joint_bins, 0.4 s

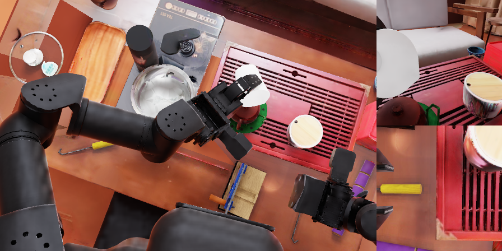R joints 9 -70 41 -121 -111 28 -56, 222 -289 87, 10 -2 -99, -11 -99 1, 45. L joints -57 31 -108 -111 -14 46 0, 450 -60 185, 64 -58 -51, -42 29 -86, 73. Camera 156 37 1252, 15 3 -99, 21 -98 0

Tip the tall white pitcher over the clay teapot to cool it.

128 128 128 128 128 128 128 113 201 133 231 132 239 103 164 79
